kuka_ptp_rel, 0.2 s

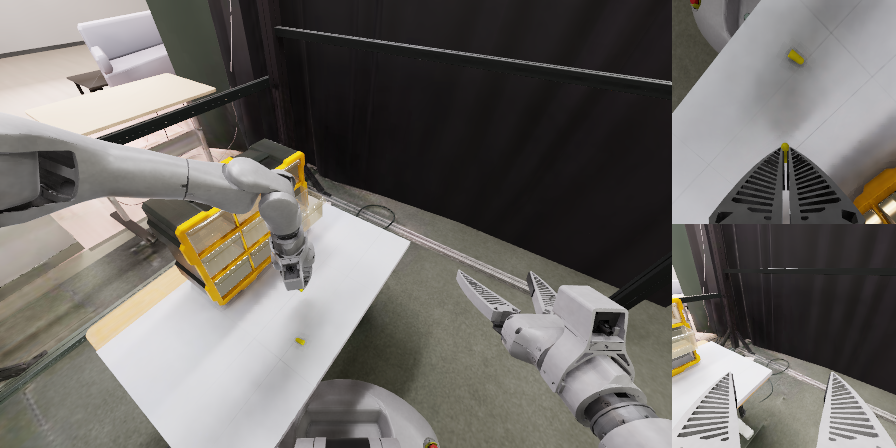R joints -127 4 9 -163 6 -17 5, 345 -274 282, 93 -3 -36, -3 -100 0, 119. L joints -34 41 115 -99 24 -15 -57, 474 121 60, 9 -2 -100, -16 99 -4, 4. Base. Camera 56 25 707, 71 0 -70, 0 -100 0

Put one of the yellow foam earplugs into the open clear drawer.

L: PTP_REL {A1 -3.02, A2 4.98, A3 -2.04, A4 -7.57, A5 -3.86, A6 6.82, A7 -3.78}
L: GRIP(0.0)
